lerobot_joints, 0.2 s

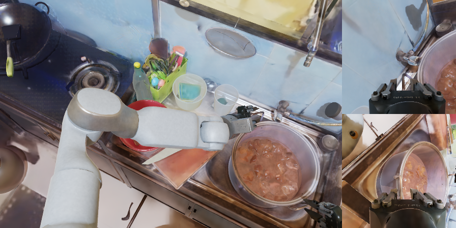R joints -57 -16 -42 124 -18 3 8, 260 -329 93, 49 41 -77, 73 29 62, 30. L joints -5 -74 85 -81 -59 14 -20, 567 -187 89, 57 -62 -55, -82 -33 -48, 31. Camera 81 74 1007, 44 5 -90, 12 -99 0
{"right_j1.pos": -57.4, "right_j2.pos": -15.9, "right_j3.pos": -42.1, "right_j4.pos": 123.5, "right_j5.pos": -18.4, "right_j6.pos": 3.2, "right_j7.pos": 8.1, "right_grip.pos": 30, "left_j1.pos": -4.6, "left_j2.pos": -74.5, "left_j3.pos": 84.7, "left_j4.pos": -81.1, "left_j5.pos": -59.1, "left_j6.pos": 13.9, "left_j7.pos": -20.5, "left_grip.pos": 31}

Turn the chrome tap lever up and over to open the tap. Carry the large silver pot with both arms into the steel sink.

{"right_j1.pos": -57.4, "right_j2.pos": -15.8, "right_j3.pos": -41.9, "right_j4.pos": 123.6, "right_j5.pos": -18.3, "right_j6.pos": 3.5, "right_j7.pos": 7.7, "right_grip.pos": 31, "left_j1.pos": -4.7, "left_j2.pos": -74.5, "left_j3.pos": 84.4, "left_j4.pos": -81.1, "left_j5.pos": -59.3, "left_j6.pos": 13.9, "left_j7.pos": -20.3, "left_grip.pos": 31}
